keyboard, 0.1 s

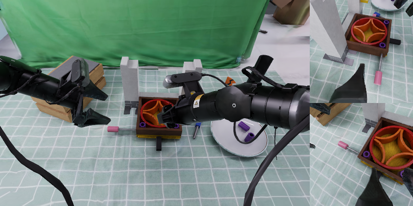R 49 386 319, -46 76 46, 85 22 48, 43. L -129 384 340, 75 64 18, 24 0 -97, 83. Camera 517, 2 73 69, 100 -3 0

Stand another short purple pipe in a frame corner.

R> d26 f4 s2 i3 e5 j1 L> x1
